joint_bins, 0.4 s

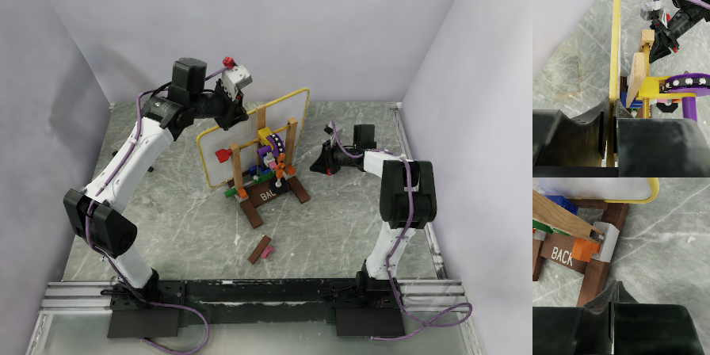R joints -1 109 61 -6 -52 -18, 400 -185 65, 38 78 -50, 68 -60 -42, 0. L joints -27 98 103 -36 29 17, 392 32 328, 47 -77 -43, -86 -51 -2, 6. Camera -180 -11 963, 51 -2 -86, -1 -100 1

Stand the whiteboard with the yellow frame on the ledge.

128 128 128 128 128 128 0 127 126 122 132 127 128 0
